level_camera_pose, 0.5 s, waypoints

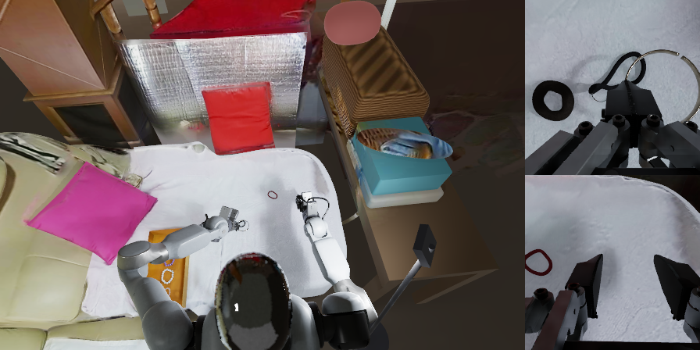R 174 1305 772, -8 50 86, 100 0 10, 44. L -167 1373 647, 21 86 47, 93 -2 -37, 2. Camera 1433, -2 82 57, 100 3 0
R544826443492550586600500510044 L458843412521586547593498463002

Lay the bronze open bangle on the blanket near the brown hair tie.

L439848438520585548593498464000
